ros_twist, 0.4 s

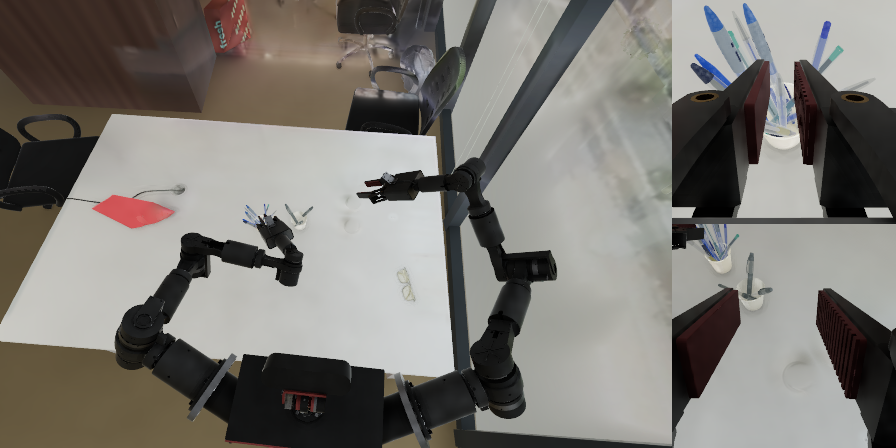R 609 -88 362, 31 68 -67, 91 -43 -1, 47. L 571 292 151, 65 50 -58, 59 -81 -4, 15. Camera -91 -42 1367, 48 3 -88, 10 -99 2

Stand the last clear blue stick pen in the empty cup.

right_twist: {linear: {x: 0.000, y: 0.000, z: 0.000}, angular: {x: 0.00, y: 0.00, z: 0.00}}
right_gripper: {position: 0.049}
left_twist: {linear: {x: -0.037, y: -0.006, z: 0.186}, angular: {x: -0.20, y: 0.12, z: 0.02}}
left_gripper: {position: 0.049}
